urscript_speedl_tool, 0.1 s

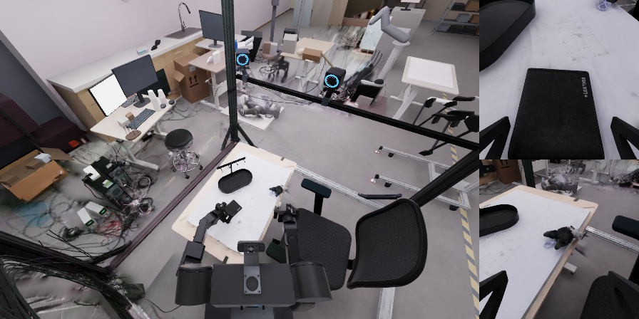R 255 1079 542, 1 36 93, 100 0 -1, 99. L -103 1237 605, 61 51 60, 71 -3 -70, 99. Camera 1276, -2 75 66, 100 2 0

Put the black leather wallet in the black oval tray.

speedl(in_tool([0.000, 0.000, 0.000, 0.00, 0.00, 0.00]), a=5) # right
rq_move(2) # right
speedl(in_tool([0.000, 0.000, 0.000, 0.00, 0.00, 0.00]), a=5) # left
rq_move(0) # left
